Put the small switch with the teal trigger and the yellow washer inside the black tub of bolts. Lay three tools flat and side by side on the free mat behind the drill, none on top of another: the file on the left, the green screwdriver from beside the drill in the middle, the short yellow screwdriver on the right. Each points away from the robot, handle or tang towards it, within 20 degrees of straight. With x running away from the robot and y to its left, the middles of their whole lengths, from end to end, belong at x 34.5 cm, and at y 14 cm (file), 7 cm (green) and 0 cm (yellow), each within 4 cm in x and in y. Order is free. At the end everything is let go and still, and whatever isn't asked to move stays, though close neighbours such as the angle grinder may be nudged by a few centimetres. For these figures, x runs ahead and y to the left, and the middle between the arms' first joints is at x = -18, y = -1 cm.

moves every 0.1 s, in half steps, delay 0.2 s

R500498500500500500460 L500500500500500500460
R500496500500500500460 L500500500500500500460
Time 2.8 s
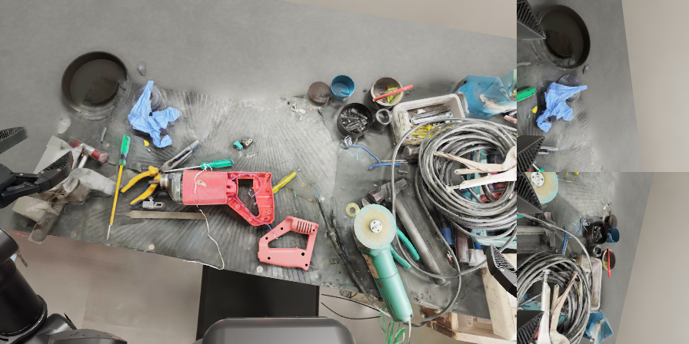C578 R615661261472557577595503531103e595671162 L402662304539558572589497455104e400674204

R500494500500500500460 L500500500500500500460
R500496500500500500460e509486487 L500500500500500500460
R498496500500500500476e507488485 L500500500500500500460e491492491
R504500498498500498486 L500500500500500500469e491492491
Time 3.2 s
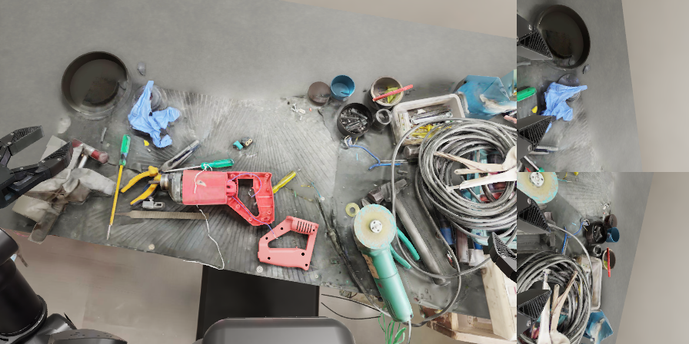C578 R615660261472557577595504532057e596671162 L402662304539558572589497455057e399674204

R502500500500500500495 L496500498500500502482
L500500500500500500494
hold
hold
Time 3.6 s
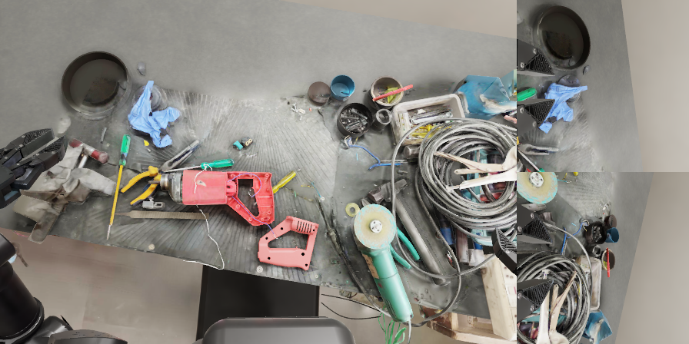C578 R615660261472557577595504531043e596669161 L402662304538558572589497455027e399673203

hold
hold
hold
R500500502e502498500
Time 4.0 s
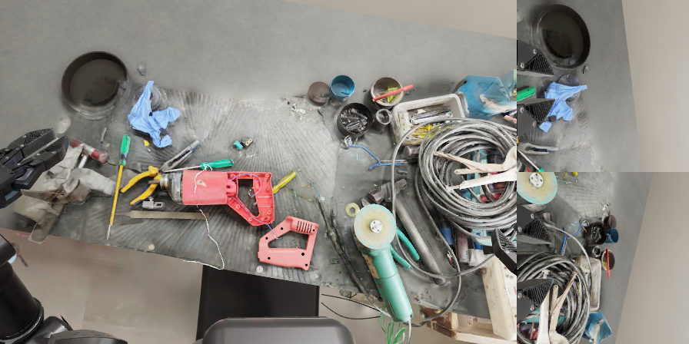C578 R615660261472557577595504531043e596669161 L402663304539558572589497455027e399673203

R499500506498498498500e510494501
R497498512498494498500e520486502
R496500519496492500500e531480505
R494500523494490499500e541472508
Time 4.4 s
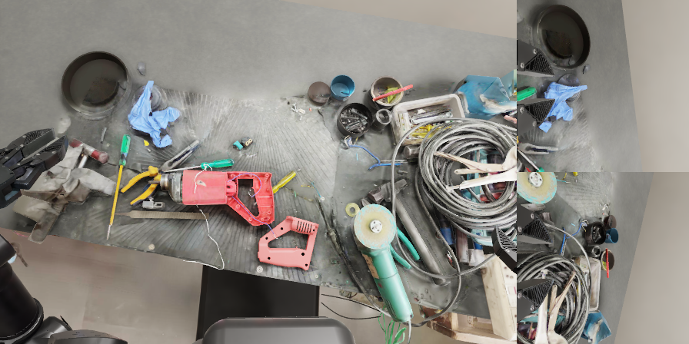C578 R615659262471558577594503533043e599668161 L402662304539558572589497455027e399673203

R489500529492486499500e549464511
R485502534490484499500e558456514
R484504536488484499500e560448520
R480506538486484499500e565442526
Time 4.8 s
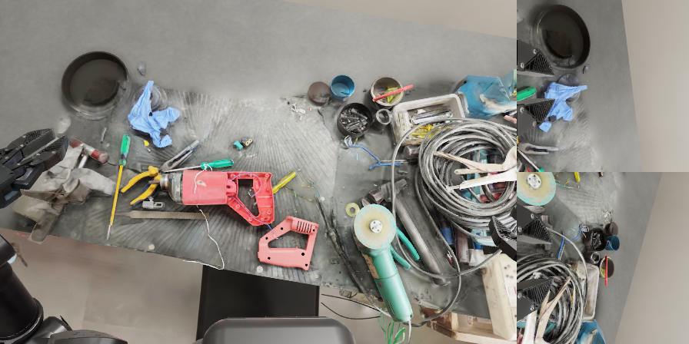C578 R613659268465561571591504541043e608661164 L402662304539558572589497455027e398673203

R476508539484482498500e566432532
R472512537480482498500e566424539
R467516535478482496500e563418548
R463520534474484497500e558412556
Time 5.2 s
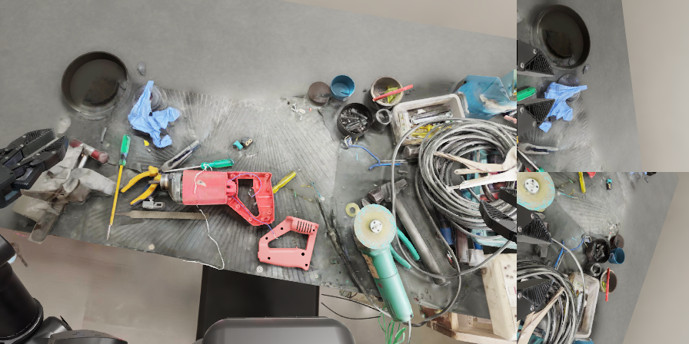C578 R608660276457568559585509552043e621648170 L402662304539558572589497455027e398673203

R461524530471484495500e553406565
R460528526471484493500e544402572
R458532520469486491500e534398579
R457532514467488489500e523398588
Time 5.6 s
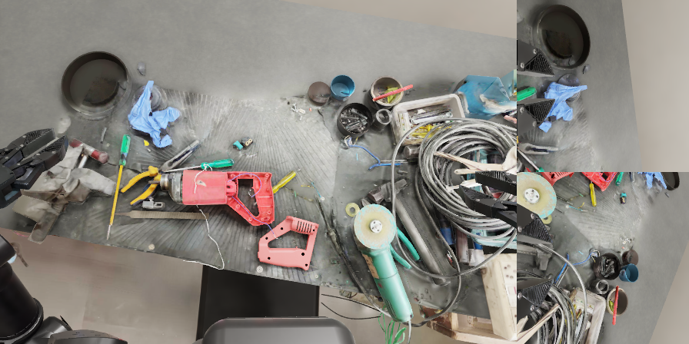C578 R599663283453578541579517559043e631630183 L402662304539558572589497455027e398673203

R459534508465490488500e510398596
R460534506464492484500e496402601
R460536502466492481500e483406606
R462534498468494479500e470410604
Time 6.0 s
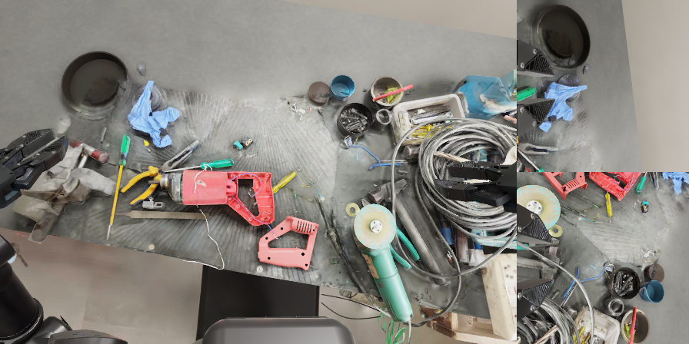C578 R590669285457589518576525560043e633610201 L402662304539558572589497455027e398673203

R468528497470496477500e458416603
R468526497469496475500e446424604
R467528493471496475500e434432603
R467526491473498475500e427442596
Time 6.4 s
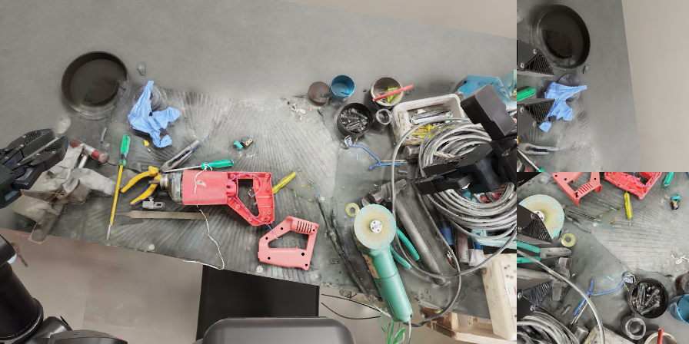C578 R581675285470595496578526557043e626593222 L402662304539558572589497455027e398673203

R467522491477498472500e419452591
R467522493479496472500e412460585
R467520493481496472500e409470578
R467518493483496472500e407478570
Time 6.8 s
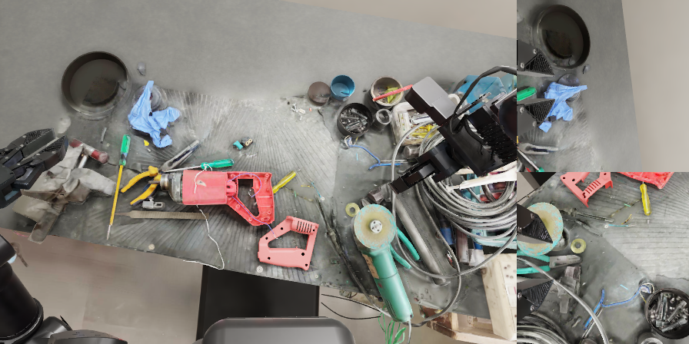C578 R573679284488597480581521554043e610582240 L402662304539558572589497455027e398673203

R467516495487496475500e408484560
R467516495490496477500e413490551
R467514495492496477500e414496545
R467512495492494479500e419500538
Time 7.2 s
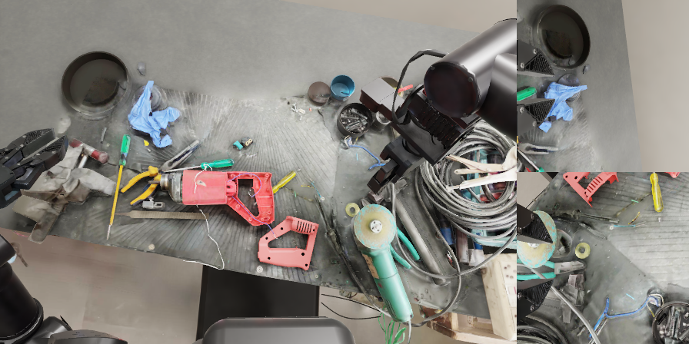C578 R566681283505596471583512554043e592578252 L402662304539558572589497455027e398673203

R472512497494494482500e427504532
R474512497494496484500e438504522
R479510496497496486500e446506518
R483508496497496488500e459504512
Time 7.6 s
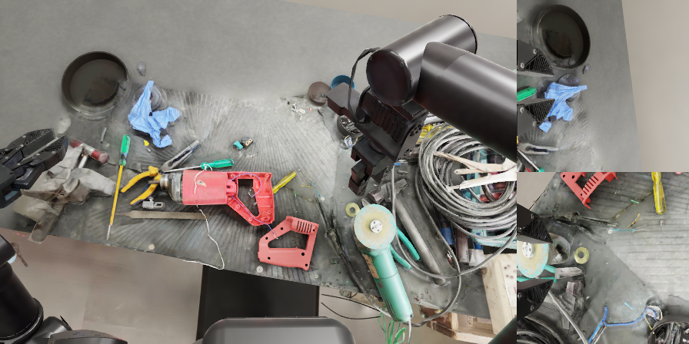C578 R559683282518593468582504556043e578578259 L402662304539558572589497455027e398673203

R488506497497498492500e471504509
R494504497e482502506
R500502496e494500501
hold
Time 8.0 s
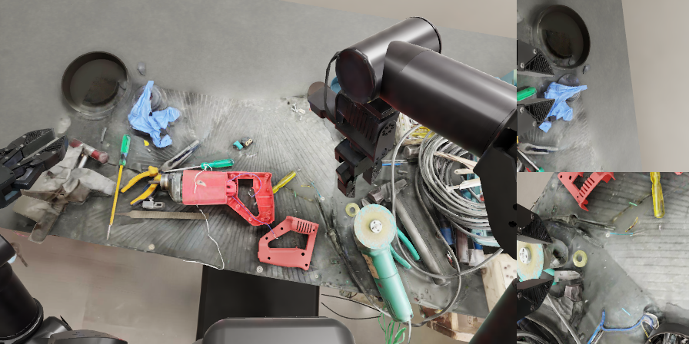C578 R556684282523591467581500558043e571579261 L402662304539558572589497455027e398673203

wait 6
R509538493e515516507
R525616469500498500500e546558517
R535674430e573596523
R526646415494502501500e564588516
